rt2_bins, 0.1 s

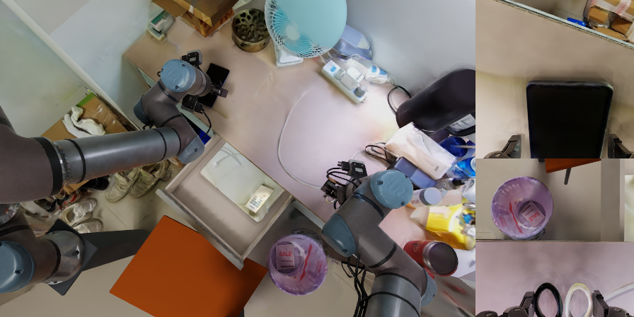R 601 -308 46, 0 1 -100, 12 99 1, 61. L 716 244 13, 41 7 -91, -18 98 -1, 88. Camera 384 -91 874, 19 13 -97, 55 -84 0

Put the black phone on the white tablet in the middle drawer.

0 128 128 128 128 128 128 195 128 128 128 128 128 128 0
